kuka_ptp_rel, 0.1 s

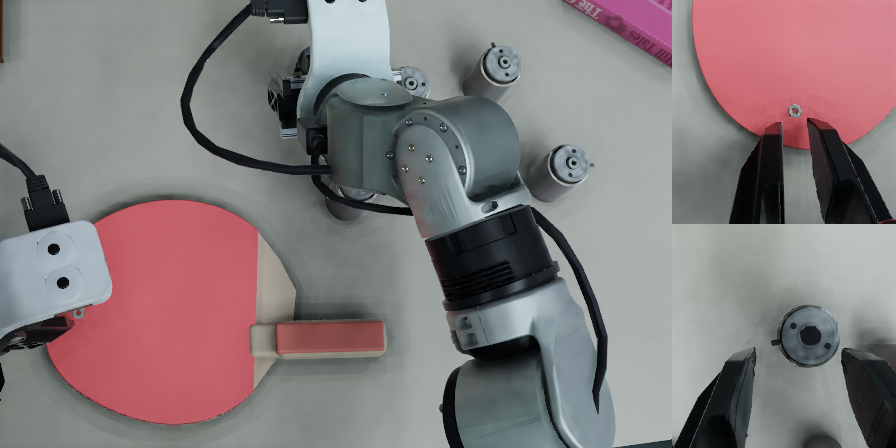R joints -71 -30 30 39 79 63 -34, 420 -119 45, 54 6 -84, 9 -100 -1, 47. L joints -73 59 -70 -15 -56 48 -25, 266 56 33, 12 -48 -87, -97 -24 0, 13. Camera 147 -3 733, 24 -17 -96, -6 -98 16

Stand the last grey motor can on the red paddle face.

R: PTP_REL {A1 -0.92, A2 1.09, A3 1.25, A4 3.10, A5 -1.58, A6 -1.38, A7 2.32}
L: GRIP(13.0)
